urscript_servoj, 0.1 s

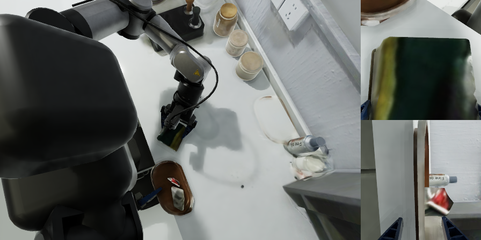R joints 40 -27 44 -68 156 84 -18, 72 -192 6, 98 17 0, 0 0 100, 35. L joints -58 40 -68 -92 -72 -70 -1, 206 -3 24, -53 -47 -70, -67 75 0, 84. Camera 174 -158 825, 9 23 -97, 93 -37 0
servoj([0.6986, -0.4724, 0.7659, -1.1863, 2.7161, 1.4584, -0.3067]) # right
rq_move(166) # right
servoj([-1.0174, 0.7039, -1.1820, -1.5976, -1.2552, -1.2289, -0.0175]) # left
rq_move(42) # left

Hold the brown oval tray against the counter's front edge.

servoj([0.7412, -0.4901, 0.7864, -1.2418, 2.6720, 1.4266, -0.2249]) # right
rq_move(128) # right
servoj([-1.0259, 0.6989, -1.2131, -1.5739, -1.2468, -1.2083, 0.0045]) # left
rq_move(131) # left
